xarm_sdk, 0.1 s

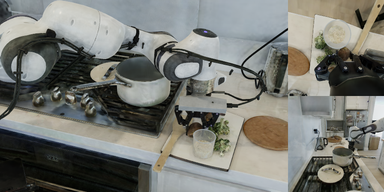R 728 -65 33, 0 -1 -100, -84 54 0, 43. Camera 198 -799 724, 36 77 -53, 90 -43 0
arm.set_servo_cartesian([728.1, -64.7, 32.8, 179.9, -0.4, -122.8])
arm.set_gripper_position(420)

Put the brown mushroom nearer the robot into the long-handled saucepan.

arm.set_servo_cartesian([726.3, -64.2, 35.0, 179.6, -0.5, -122.8])
arm.set_gripper_position(424)
